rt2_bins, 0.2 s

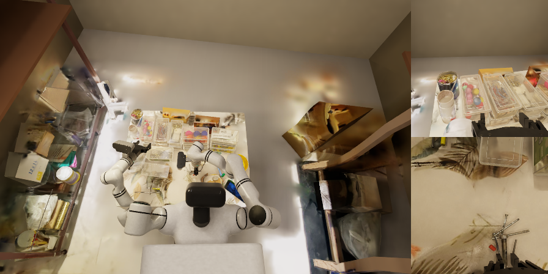R 333 33 25, 0 1 -100, 100 0 0, 21. L 421 330 208, 78 -22 -59, -24 -97 4, 64. Camera -122 6 1365, 46 -2 -89, 0 -100 2

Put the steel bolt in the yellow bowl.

0 128 127 125 127 128 128 175 128 128 128 128 128 128 0
